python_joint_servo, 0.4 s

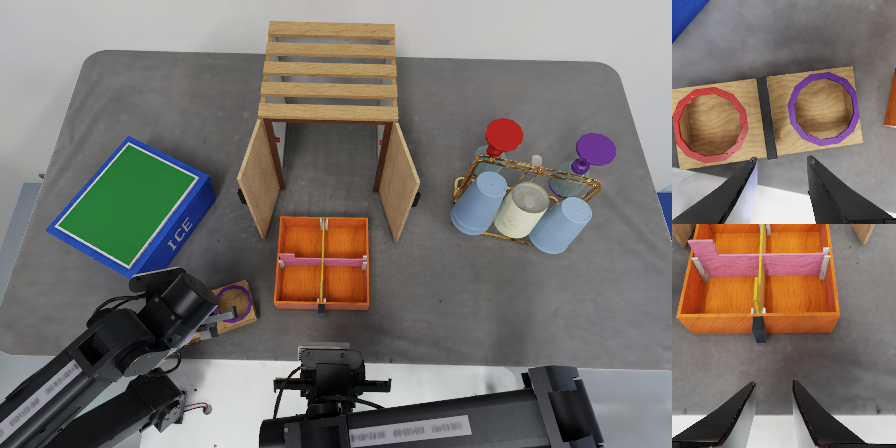R joints 98 99 76 -73 44 100, 86 3 132, 68 0 -73, -1 -100 -1, 22. L joints -42 47 48 -75 -15 -54, 138 239 133, 34 5 -94, 23 -97 4, 30. Camera 1 1 855, 40 0 -92, 2 -100 1
right.servo_j([1.709, 1.730, 1.333, -1.269, 0.770, 1.751])
right.gripper.move(0.022)
left.servo_j([-0.725, 0.828, 0.835, -1.315, -0.269, -0.937])
left.gripper.move(0.030)

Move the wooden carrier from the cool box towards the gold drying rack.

right.servo_j([1.772, 1.721, 1.361, -1.387, 0.787, 1.857])
left.servo_j([-0.712, 0.850, 0.806, -1.302, -0.297, -1.004])
